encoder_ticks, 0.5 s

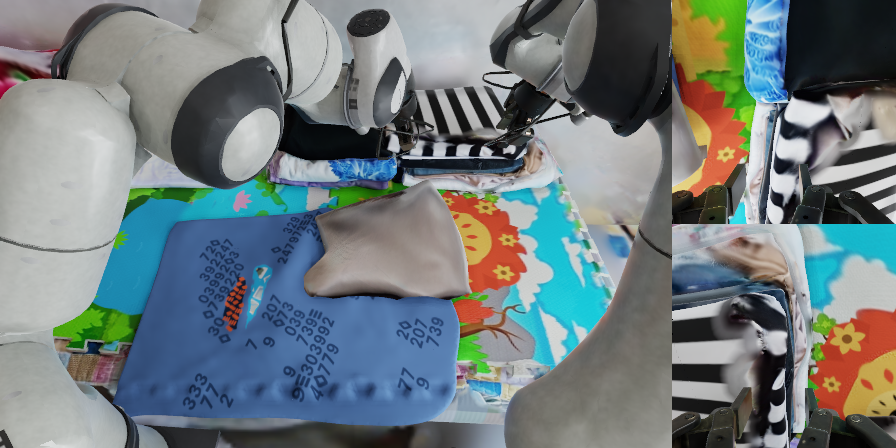R joints 9 21 -17 -111 31 143 61, 687 -356 194, 29 16 -94, -96 2 -29, 48. L joints -42 38 10 -91 -22 158 -112, 681 -146 184, 39 -31 -87, 92 14 36, 48. Camera -141 -28 772, 68 4 -74, 6 -100 1
2152,2288,1857,787,2396,3680,2743,48,1570,2483,2160,1010,1800,3842,772,48

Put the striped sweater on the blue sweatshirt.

2111,2321,1872,837,2409,3654,2723,48,1575,2545,2178,1115,1809,3816,746,48
